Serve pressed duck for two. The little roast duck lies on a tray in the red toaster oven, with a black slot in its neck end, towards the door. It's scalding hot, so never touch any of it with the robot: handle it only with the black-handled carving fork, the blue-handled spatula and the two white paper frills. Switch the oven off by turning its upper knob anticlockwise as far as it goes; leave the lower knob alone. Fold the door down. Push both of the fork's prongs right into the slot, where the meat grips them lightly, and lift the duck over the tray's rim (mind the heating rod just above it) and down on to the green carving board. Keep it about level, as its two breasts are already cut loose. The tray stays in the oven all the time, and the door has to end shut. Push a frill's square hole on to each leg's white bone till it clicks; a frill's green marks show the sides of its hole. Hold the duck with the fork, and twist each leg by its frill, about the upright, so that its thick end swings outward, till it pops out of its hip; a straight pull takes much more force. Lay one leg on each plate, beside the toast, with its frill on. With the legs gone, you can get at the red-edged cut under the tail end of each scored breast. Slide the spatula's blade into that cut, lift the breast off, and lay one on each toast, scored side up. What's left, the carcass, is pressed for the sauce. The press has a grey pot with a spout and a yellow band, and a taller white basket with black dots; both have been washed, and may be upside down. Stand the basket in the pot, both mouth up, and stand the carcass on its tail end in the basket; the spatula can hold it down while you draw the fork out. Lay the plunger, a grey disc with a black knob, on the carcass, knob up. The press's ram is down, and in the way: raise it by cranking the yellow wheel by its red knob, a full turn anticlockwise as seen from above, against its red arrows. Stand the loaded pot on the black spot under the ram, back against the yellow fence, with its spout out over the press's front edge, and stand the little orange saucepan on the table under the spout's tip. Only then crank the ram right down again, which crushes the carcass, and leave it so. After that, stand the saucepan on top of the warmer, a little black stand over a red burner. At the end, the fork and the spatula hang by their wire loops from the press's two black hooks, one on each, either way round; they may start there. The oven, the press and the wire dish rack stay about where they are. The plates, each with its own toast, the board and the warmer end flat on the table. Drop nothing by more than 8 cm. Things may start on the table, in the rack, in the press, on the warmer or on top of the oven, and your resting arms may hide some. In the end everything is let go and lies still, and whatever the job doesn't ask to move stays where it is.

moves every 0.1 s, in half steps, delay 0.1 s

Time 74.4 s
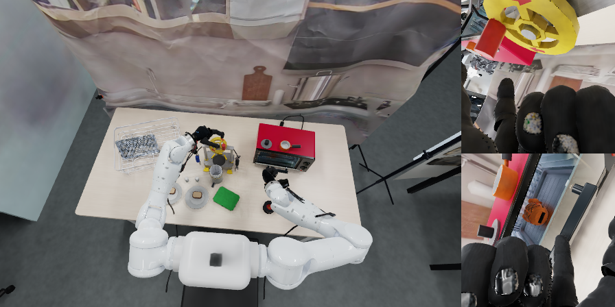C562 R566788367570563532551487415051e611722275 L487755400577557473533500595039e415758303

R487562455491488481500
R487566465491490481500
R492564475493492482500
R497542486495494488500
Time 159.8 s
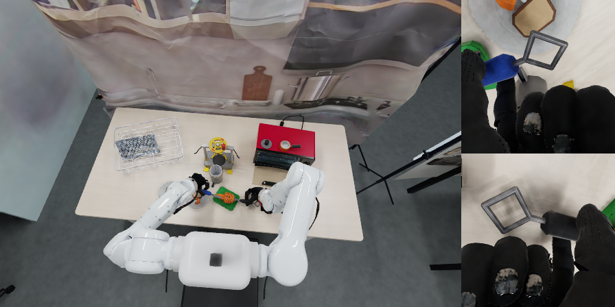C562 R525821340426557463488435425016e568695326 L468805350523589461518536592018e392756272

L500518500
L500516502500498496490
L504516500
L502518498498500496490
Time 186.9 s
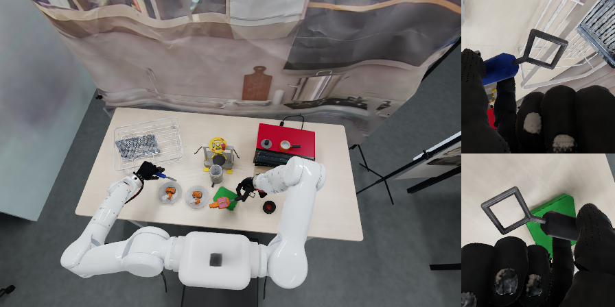C562 R516800340453549427529431434016e561678323 L407794372527596511536479591018e371730263

R481464511502462504490 L557472512534514500490
R483462511506462506490 L557476512536514499490
R485460511509462507490e502490496 L557476512536514499490
R487458511511464509490e510488493 L555478512534514500490
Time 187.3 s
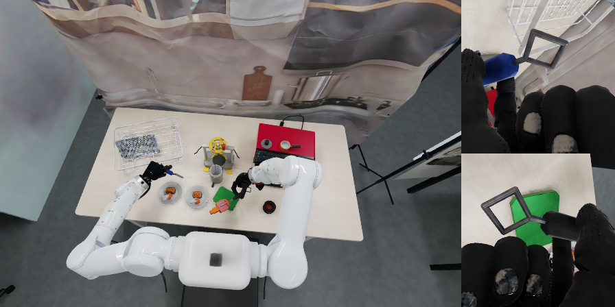C562 R513793340474549417549433444016e558676323 L418789375528590533545457578018e373735262

R489456513513466511490 L553478514534514500490
R491456513517468511490 L553482516536514499490
R493454513519468513490 L553484516536514501490
R495454508519468513490 L551486514534514502490
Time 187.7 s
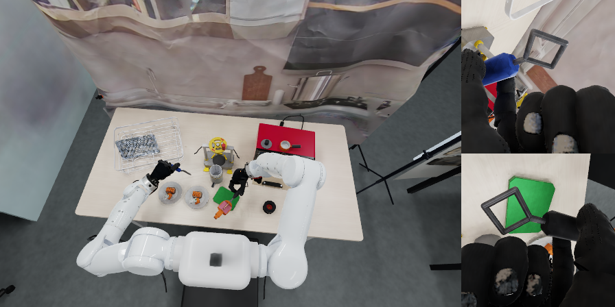C562 R511785342492556418567442454016e560673322 L429784377532579552553439559018e378742264

R495454508521470513490 L551486514534514500490
R495454508523472514490e539484479 L551490516534514500490
R494456506523474514490e542486477 L551492516534514500490
R492456507525474514490 L551492516534514500490
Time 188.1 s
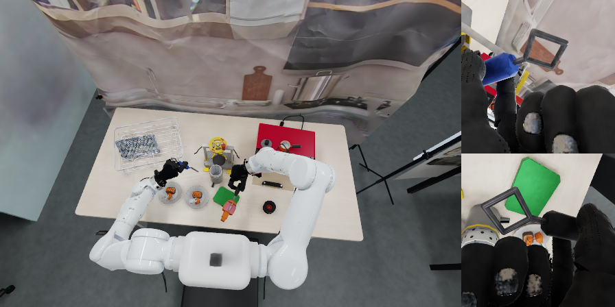C562 R511777343504569427581455462016e565669318 L440781380538564567559427536018e384749270

R492456507527474514490 L551494516536514501490
R493458509527476514490 L529498512520506501490
R493460509527478514490 L506502506
R491460511529478512490 L498500502
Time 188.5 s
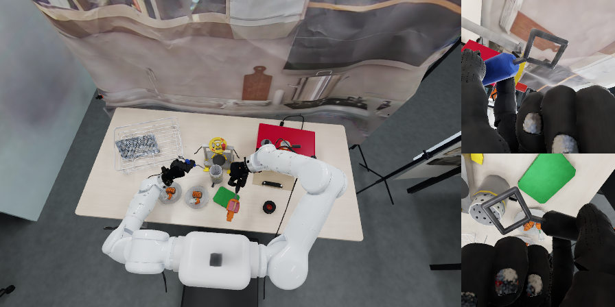C562 R511769346510582444590469470016e572666313 L448780382543551574561423517018e390755276

R491460511531480512490
R489462513533480512490
R489466513533482510490
R483468515535484510490e530496476
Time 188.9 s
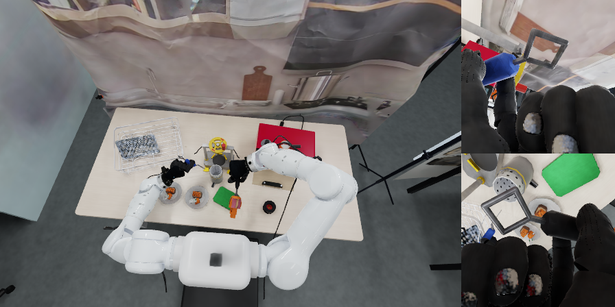C562 R510762349510594466596482479016e577664308 L448781382543551574561423517018e390755276

R481470515535484508490e528498478
R477472520536486505490
R476474522536488505490
R474478522536492503490
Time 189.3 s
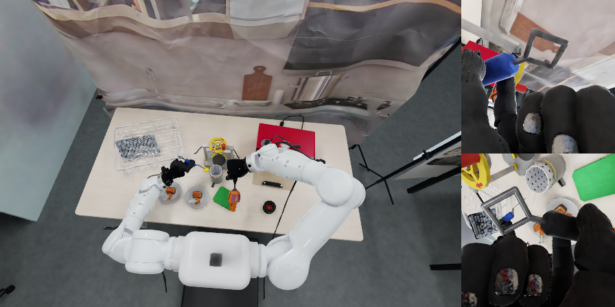C562 R507757353509599490598490485016e581663305 L448781383543551575561423518018e390755276

R472482524538492503490 Le492492505
R468484524538492501490 Le492492507
R468488526536494501490
R464490527538496501490e499506508
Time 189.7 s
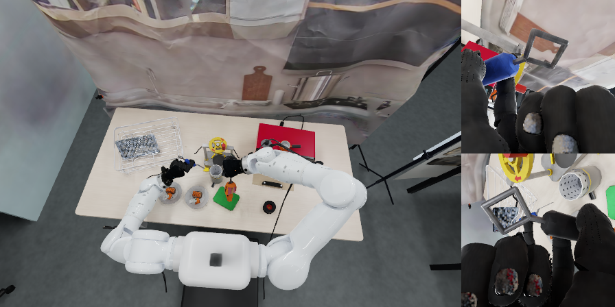C562 R501752360506597522599496488016e581661303 L448781383543551575561423518018e389754277

R462492527538496501490e495510512
R458494525536496501490
R460498529536496499490
R458500529536496499490
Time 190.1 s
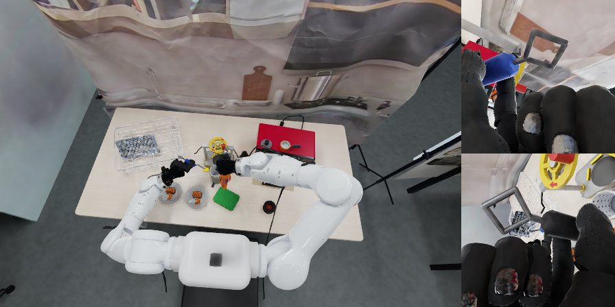C562 R495750367506589546599499489016e580662305 L448781383543551575561423518018e389754277

R460500529536498501490
R473502514520498501490
R479504510516498499490
R477500518520498501490
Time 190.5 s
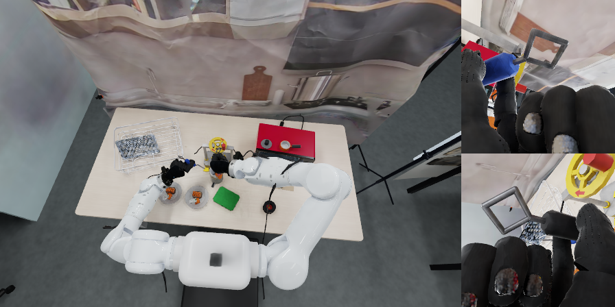C562 R488750373505576565600501491016e573663310 L448781383543551575561423518018e389754277

R477502518520498501490e483516519
R485502517516498501490
R487506513510498501490
R491510511506500500490
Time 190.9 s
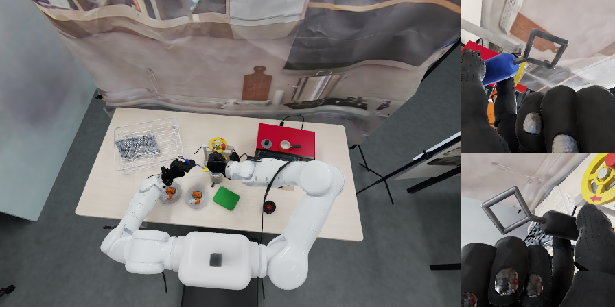C562 R483750376503565576600503493016e570665314 L448781383543551575561423518018e389754277

R495512508506500500490
R495512508506500500490
R497512510506500500490
R495510508506500500490
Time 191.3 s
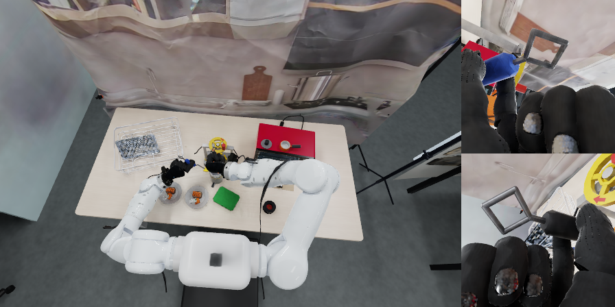C562 R481752377503562578600503494016e567667316 L448781383543551575561423518018e389754277

R498506506
R500502504
R502500504
hold
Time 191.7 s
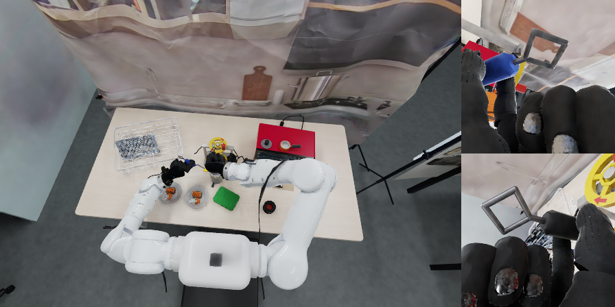C562 R481753378503560580600503494016e566668317 L448781383543551575561423518018e389754277

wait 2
R500506502
R500512500
R500512500
R500512500
R500514500
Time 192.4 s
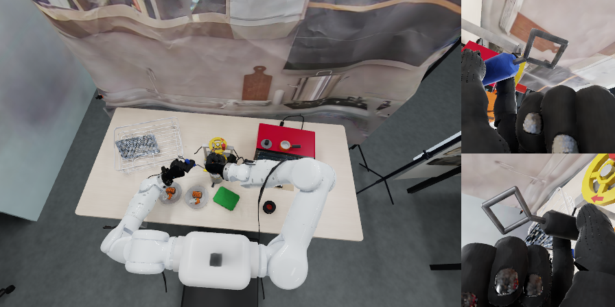C562 R481755378503560580600503494016e565669318 L448781383543551575561423518018e389754277

R500514498
R500514500
R500514500
R500512500
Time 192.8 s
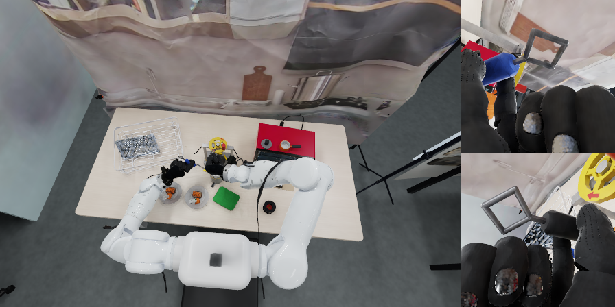C562 R481758378503560580600503494016e565670319 L448781383543551575561423518018e389754277

R500512500
R500514502
R502512502
R502512502
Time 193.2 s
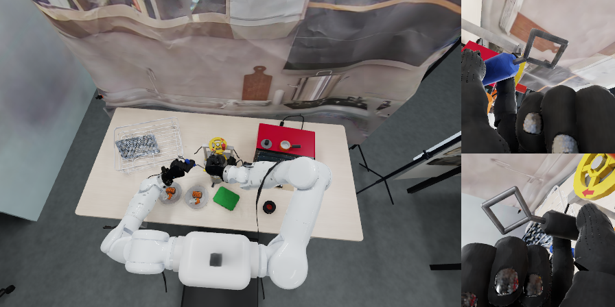C562 R481760378503560580600503494016e564672320 L448781383543551575561423518018e389754277

R500514502
R500512500
R500512500
R500512502
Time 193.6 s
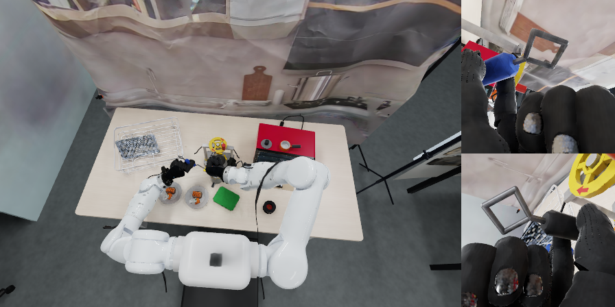C562 R481763378503560580600503494016e563673321 L448781383543551575561423518018e389754277

R500512502
R500512502
R500514500
R502512500
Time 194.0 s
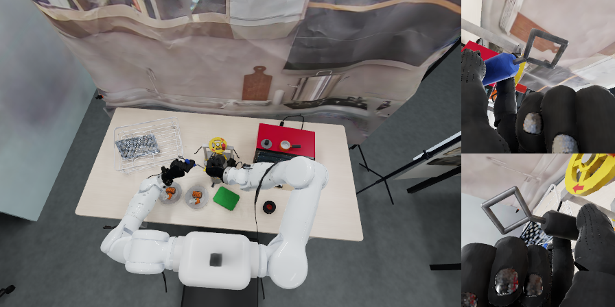C562 R481765378503560580600503494016e563675322 L448780383543551575561423518018e389754277

R502512502
R500512502
R500512500
R500512500e504516506
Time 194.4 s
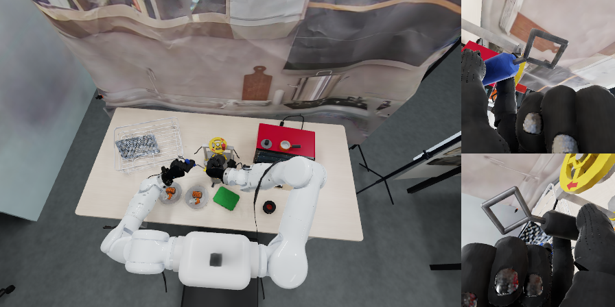C562 R481768378503560580600503494016e562677323 L448780383543551575561423518018e389754277

R500514502
R500512502
R500510502
R500512502
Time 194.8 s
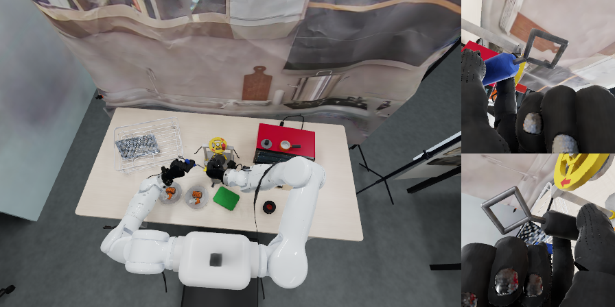C562 R481770378503560580600503494016e562679324 L448780383543551575561423518018e389754277

R500512502
R500514500
R500514500
R500514500
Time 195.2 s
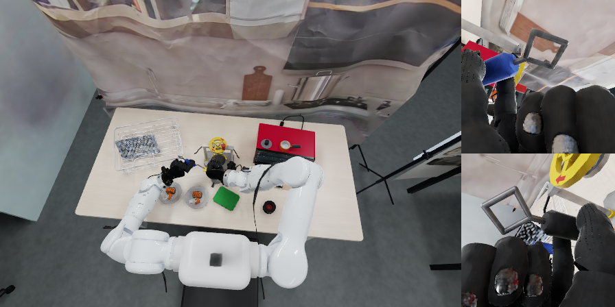C562 R481773378503560580600503494016e562681324 L448780383543551575561423518018e389754277

R500512502
R500514502
R500512502
R500514500
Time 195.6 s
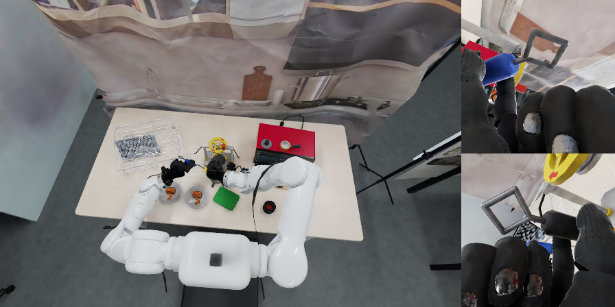C562 R481775378503560580600503494016e561683325 L448780383543551575561423518018e389754277

R500514502
R502514500
R502512502
R500514502
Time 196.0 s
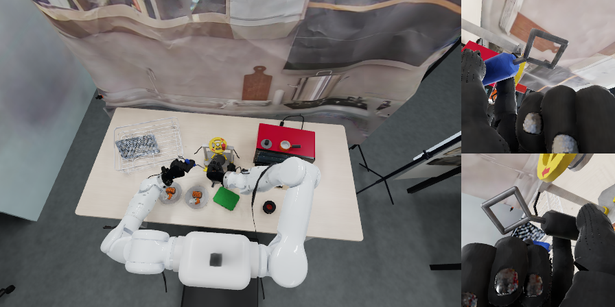C562 R481778378503560580600503494016e560685326 L448780383543551575561423518018e389754277

R500512502
R500514500
R500514500
R500514500
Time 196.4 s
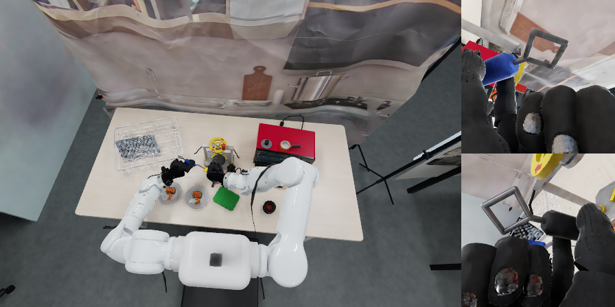C562 R481780378503560580600503494016e559687327 L448780383543551575561423518018e389754277

R500512502
R500514502
R500512502
R502514500
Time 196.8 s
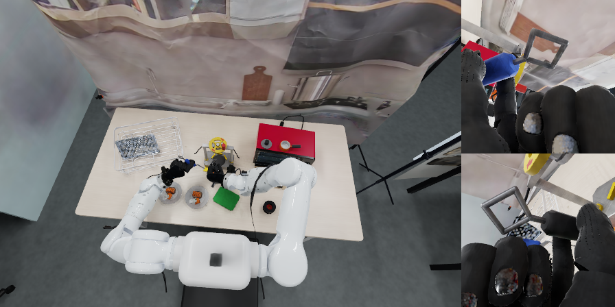C562 R481783378503560580600503494016e559689327 L448780383543551575561423518018e389754277

R500514500
R500514500
R500500500
R500500500500500500490
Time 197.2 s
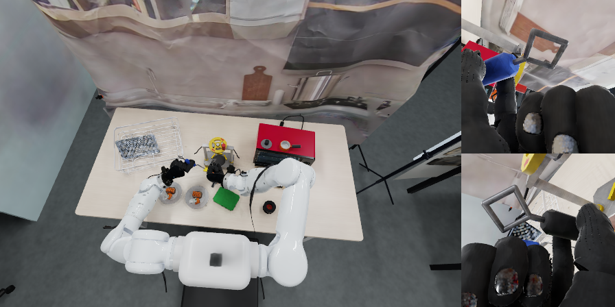C562 R480784378503560580600504494015e558691328 L448780383543551575561423518018e389754277

hold
hold
hold
hold
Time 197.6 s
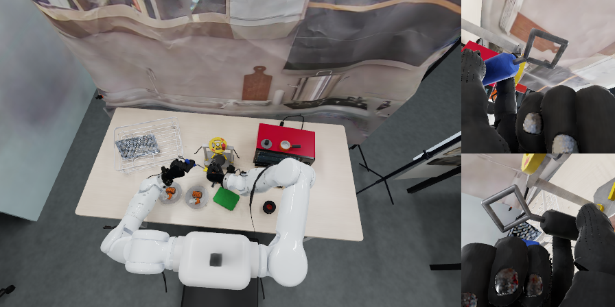C562 R480784378502559580600504494015e558691328 L448780383543551575561423518018e389754277

L518496503
L534494504
L534492502
L528500500
L526506500
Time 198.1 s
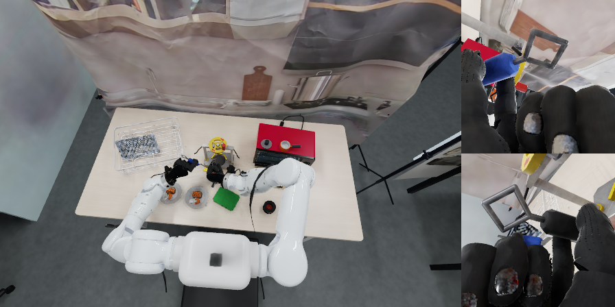C562 R480784378502559580600504494015e558691328 L452780383543551575561423518018e390754277

L526506498
L516504499
L512506497
L512510497
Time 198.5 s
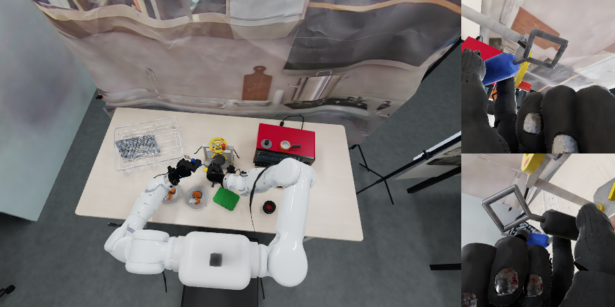C562 R480784378502559580600504494015e558691328 L456781383543551575561423518018e392756278

L512514497
L510514497
L508510497
L504506498
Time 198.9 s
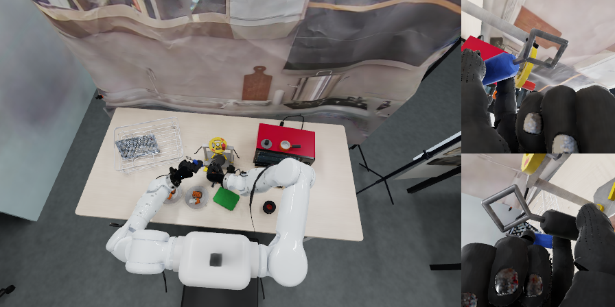C562 R480784378502559580600504494015e558691328 L458782383543551575561423518018e393756278

hold
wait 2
L502508498
L504512498
L504514498
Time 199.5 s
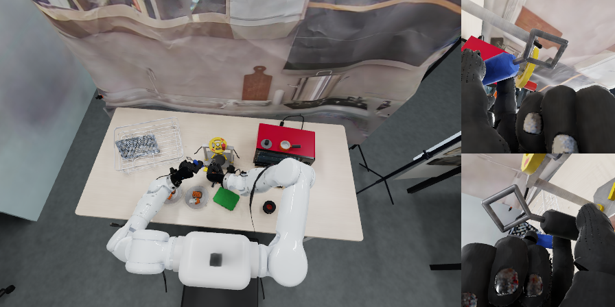C562 R480784378502559580600504494015e558691328 L458784382543551575561423518018e393757278

L502512498
R500494500 L500506500
R500488500
R500482500
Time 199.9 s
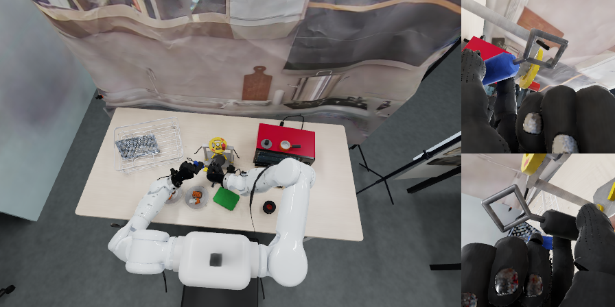C562 R480784378503560580600504494015e558690327 L459785382543551575561423518018e394757278

R496478498
R496466498
R494456500
R494452500
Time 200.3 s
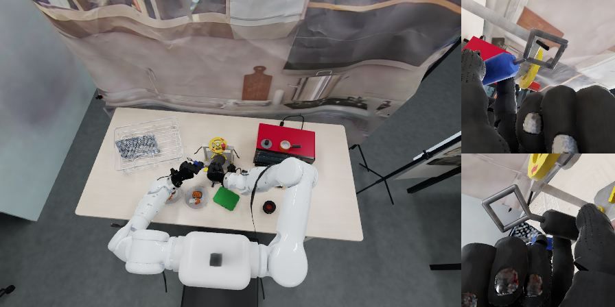C562 R481780378503560580600503494015e560687327 L459785382543551575561423518018e394757278

R494458500
R494466498
R494478498
R494480498
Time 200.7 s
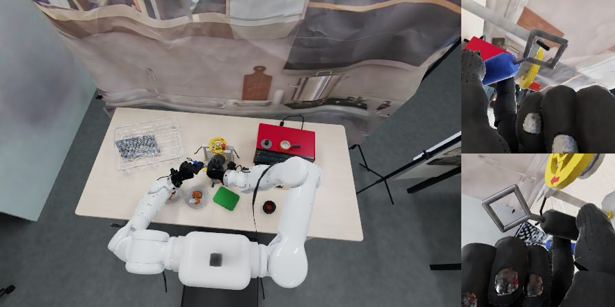C562 R481774379503560580600503493015e561682325 L459785382543551575561423518018e394757278

R496480498
R494476498
R494478498
R494478498
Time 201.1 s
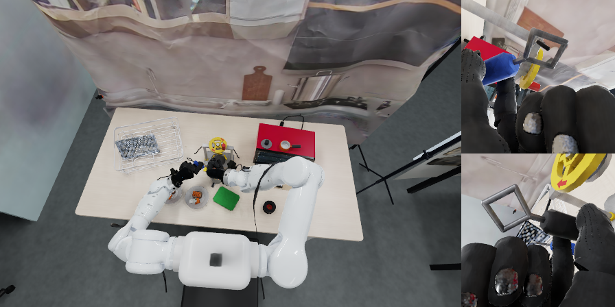C562 R481771379503560580600503493015e562680324 L459785382543551575561423518018e394757278

R496480498
R494486498e510498497
R494492498e508502497
R494494498
